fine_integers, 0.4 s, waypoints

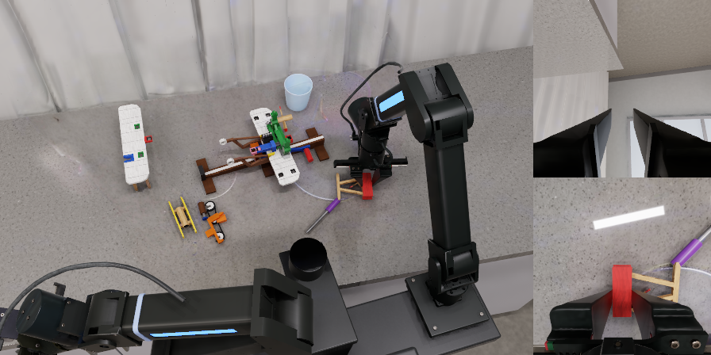R 331 -247 35, -13 -1 -99, 29 96 -5, 24. L 84 499 261, 23 72 -65, -95 32 1, 22. Camera -237 174 1146, 50 -14 -85, -28 -96 0
33141,-24744,3548,-4398,-29864,433,2373,8432,49880,26111,-13790,19267,6463,2237

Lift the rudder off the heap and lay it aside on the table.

32942,-24716,4690,-4378,-29771,372,0,8455,49855,26103,-13793,19263,6448,2132
